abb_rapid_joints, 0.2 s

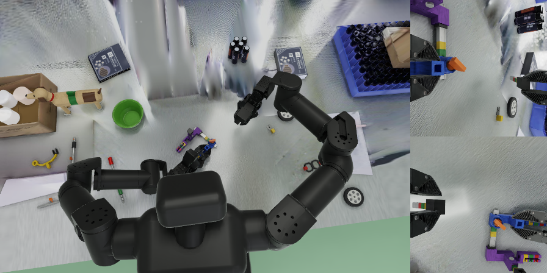R joints -81 -53 96 -82 -4 -23 72, 452 -203 136, -14 23 -96, 64 77 9, 23. L joints -49 41 -107 -113 56 1 41, 345 -55 46, 62 -60 -50, -70 -72 -1, 20. Camera 43 -41 1224, 30 -1 -96, -4 -100 -1
T_ROB_R: MoveAbsJ [-81.0,-52.9,95.6,-82.4,-3.6,-23.1,72.3], vmax, fine, tool0;
T_ROB_R: g_MoveTo 23.0;
T_ROB_L: MoveAbsJ [-49.0,41.2,-107.4,-113.2,56.1,0.7,40.6], vmax, fine, tool0;
T_ROB_L: g_MoveTo 20.0;

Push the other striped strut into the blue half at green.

T_ROB_R: MoveAbsJ [-77.1,-49.5,93.1,-79.1,-15.7,-25.2,77.1], vmax, fine, tool0;
T_ROB_R: g_MoveTo 0.0;
T_ROB_L: g_MoveTo 0.0;
